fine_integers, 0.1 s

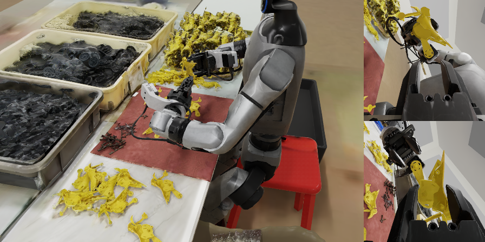R 228 -75 171, 38 90 22, 24 -33 91, 39. L 217 -5 159, -18 -97 18, -15 21 97, 29. Camera 51 863 687, 17 -78 -60, -98 -21 0
22838,-7507,17102,7122,18037,24323,3866,21706,-460,15915,13660,-2611,25,2905

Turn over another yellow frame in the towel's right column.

22846,-7524,17097,7123,18070,24304,0,21453,-1721,15943,13612,-2611,39,3006
